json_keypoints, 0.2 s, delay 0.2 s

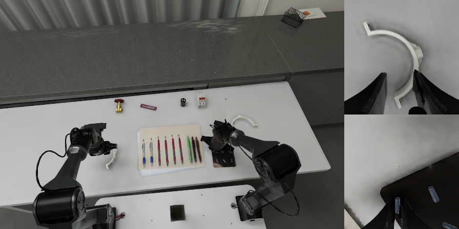R 245 -194 16, 1 1 -100, -48 -88 -1, 4. L 261 295 87, 27 1 -96, 2 -100 0, 29. Camera -109 9 942, 52 -2 -85, -8 -100 -2
{"right": {"points": [243.6, -194.8, 136.1, 250.7, -183.4, 16.2, 239.2, -204.1, 15.9]}, "left": {"points": [229.0, 293.8, 203.0, 261.6, 270.0, 87.3, 260.6, 319.0, 87.4]}}

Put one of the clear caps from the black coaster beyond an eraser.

{"right": {"points": [240.7, -197.6, 156.7, 245.3, -189.0, 36.6, 235.9, -206.6, 36.7]}, "left": {"points": [229.0, 293.7, 202.9, 261.5, 269.4, 87.2, 260.5, 319.7, 87.3]}}
